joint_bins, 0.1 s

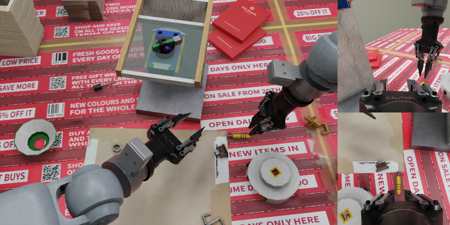R joints 26 35 -62 83 26 -31 -68, 527 -224 45, 6 33 -94, 99 -16 0, 19. L joints -11 -43 63 -117 -68 14 -22, 515 -76 130, 62 -70 -37, -78 -61 -16, 43. Camera 126 24 840, 51 -6 -86, -11 -99 0

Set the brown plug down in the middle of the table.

128 128 128 128 128 128 128 46 121 122 131 138 127 137 148 108
